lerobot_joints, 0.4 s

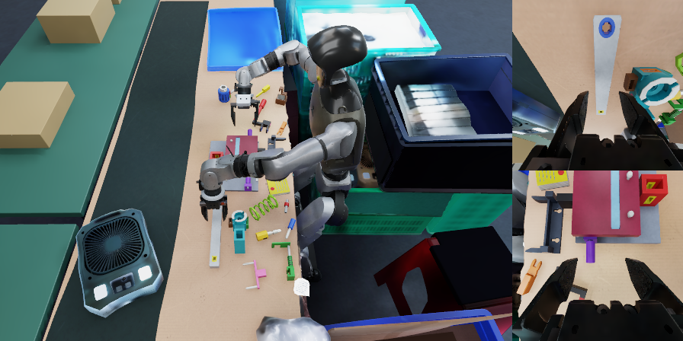R joints -44 -75 50 8 31 4 64, 255 -177 60, 3 57 -82, 100 -6 -1, 69. L joints -94 42 -107 40 -16 24 -69, 354 212 52, 1 26 -97, -100 3 0, 44. Camera 260 737 948, -3 -61 -79, -100 5 0
{"right_j1.pos": -44.0, "right_j2.pos": -74.6, "right_j3.pos": 49.9, "right_j4.pos": 7.7, "right_j5.pos": 31.2, "right_j6.pos": 4.0, "right_j7.pos": 63.6, "right_grip.pos": 84, "left_j1.pos": -93.7, "left_j2.pos": 41.6, "left_j3.pos": -107.3, "left_j4.pos": 40.4, "left_j5.pos": -16.4, "left_j6.pos": 23.8, "left_j7.pos": -68.8, "left_grip.pos": 54}

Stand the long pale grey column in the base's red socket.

{"right_j1.pos": -44.0, "right_j2.pos": -74.6, "right_j3.pos": 49.9, "right_j4.pos": 7.7, "right_j5.pos": 31.2, "right_j6.pos": 4.0, "right_j7.pos": 63.6, "right_grip.pos": 85, "left_j1.pos": -89.1, "left_j2.pos": 39.1, "left_j3.pos": -107.1, "left_j4.pos": 47.3, "left_j5.pos": -16.1, "left_j6.pos": 19.8, "left_j7.pos": -65.9, "left_grip.pos": 54}
